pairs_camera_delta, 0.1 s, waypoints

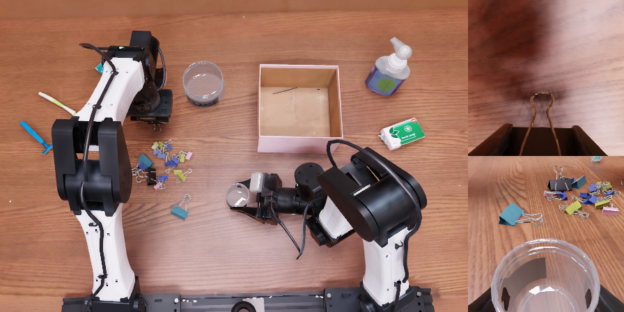R 12 93 898, -94 -3 34, 15 -93 34, 50. L -189 -89 958, 1 35 94, 100 2 -2, 40. Camera 908, -1 -33 -94

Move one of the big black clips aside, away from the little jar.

R: position x=+0 y=+0 z=+0 rotation rx=+0.0 ry=-0.1 rz=+0.1 grip=-6 | L: position x=+0 y=+2 z=+0 rotation rx=-0.3 ry=-0.2 rz=+0.3 grip=-4
